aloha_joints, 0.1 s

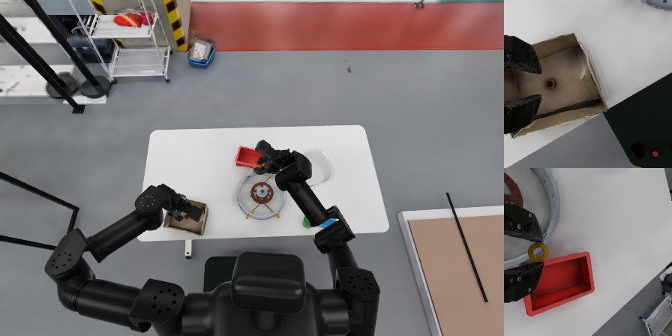R joints -43 -10 37 -86 22 62 63, 570 -10 116, 28 50 -82, 89 -45 3, 29. L joints -68 77 -89 -121 -13 17 -71, 356 317 93, 0 0 -100, -87 50 0, 32. Camera 69 41 1227, 41 -2 -91, -2 -100 2
[-1.190, 1.336, -1.550, -2.116, -0.233, 0.290, -1.231, 0.33, -0.752, -0.178, 0.640, -1.498, 0.392, 1.075, 1.106, 0.31]

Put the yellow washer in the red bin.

[-1.191, 1.336, -1.550, -2.117, -0.231, 0.290, -1.233, 0.33, -0.752, -0.118, 0.565, -1.368, 0.300, 0.995, 0.952, 0.00]
